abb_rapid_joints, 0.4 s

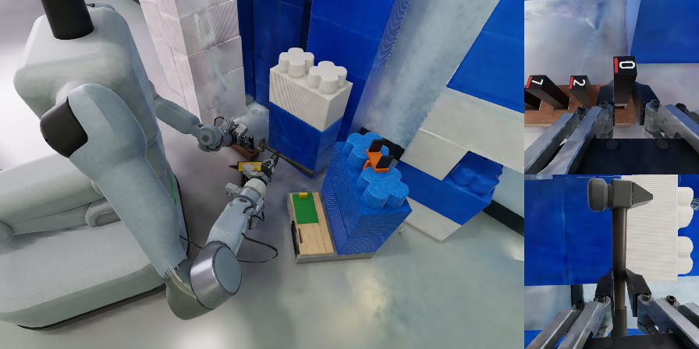R joints -36 40 -56 93 -42 -16 39, 448 -32 291, 74 67 -1, -2 3 100, 14. L joints 65 -59 16 -93 -58 -4 -60, 428 246 102, 69 32 -66, 43 -90 2, 18. Camera 160 -642 1022, 21 58 -79, 94 -35 0
T_ROB_R: MoveAbsJ [-36.0,40.5,-56.1,92.9,-42.1,-16.2,38.8], vmax, fine, tool0;
T_ROB_R: g_MoveTo 14.3;
T_ROB_L: MoveAbsJ [64.8,-58.9,16.2,-92.8,-57.9,-4.1,-60.5], vmax, fine, tool0;
T_ROB_L: g_MoveTo 18.0;

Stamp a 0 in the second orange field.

T_ROB_R: g_MoveTo 0.0;
T_ROB_L: MoveAbsJ [64.3,-60.1,16.7,-89.2,-57.4,-5.7,-58.6], vmax, fine, tool0;
T_ROB_L: g_MoveTo 0.0;
